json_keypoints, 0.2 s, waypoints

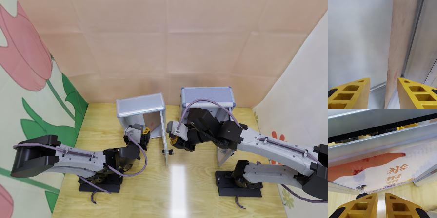R 109 -14 189, 7 75 -66, 99 -10 -1, 7. L 191 124 127, 95 -27 -18, -26 -96 3, 30. Camera -163 1 873, 53 3 -85, 3 -100 -2
{"right": {"points": [100.6, -103.9, 268.1, 95.3, -12.3, 189.6, 122.0, -15.0, 189.3]}, "left": {"points": [77.5, 155.6, 148.5, 184.7, 99.8, 127.8, 197.8, 147.7, 126.4]}}

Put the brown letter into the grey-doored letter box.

{"right": {"points": [99.6, -103.7, 268.5, 95.2, -12.3, 189.7, 121.5, -15.0, 189.6]}, "left": {"points": [85.4, 153.6, 145.0, 189.9, 94.6, 120.8, 204.9, 141.3, 121.5]}}
